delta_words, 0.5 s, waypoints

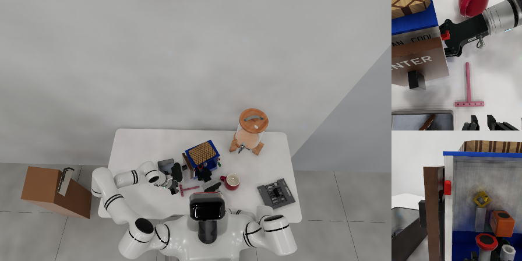R 29 1348 507, -40 35 85, 90 -1 43, 25. L -108 1297 375, 27 96 6, 22 0 -98, 20. Camera 1396, 0 87 50, 100 0 0

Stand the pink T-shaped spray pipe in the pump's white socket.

R right 15 up 13 near 29 ccw 1 L right 36 down 42 away 16 cw 1 close 1
